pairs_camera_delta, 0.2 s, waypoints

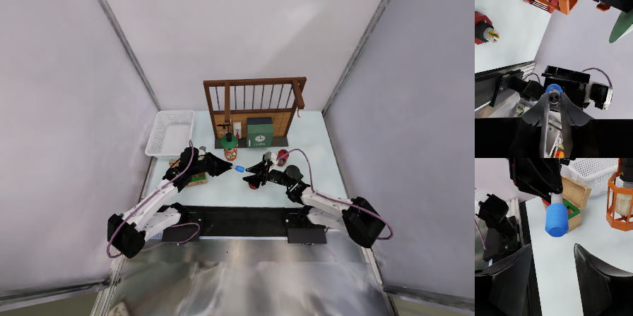R 44 72 815, -96 -28 10, 27 -68 68, 50. L -40 34 815, 80 -19 57, 21 -80 -56, 14. Camera 961, -2 -50 -86

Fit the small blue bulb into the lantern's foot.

R: position x=-10 y=-14 z=-6 rotation rx=+2.6 ry=-0.5 rz=+2.0 grip=-1 | L: grip=-14
